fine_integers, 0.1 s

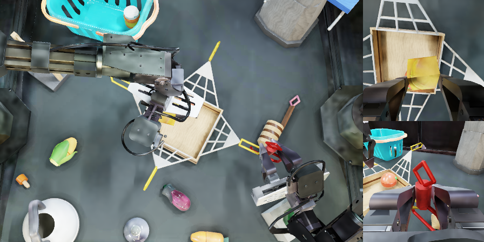R -88 -202 138, 92 32 -23, 33 -95 -1, 18. L 14 11 108, 0 0 -100, 39 92 0, 40. Camera -242 -14 848, 29 0 -96, 0 -100 0
-8780,-20219,13827,-22815,-3740,-17997,1812,1378,1083,10770,-6281,-30777,-45,3965

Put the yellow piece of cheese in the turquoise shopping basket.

-8789,-20205,13807,-22827,-3743,-18008,0,3998,2740,12557,-3184,-31243,-64,0
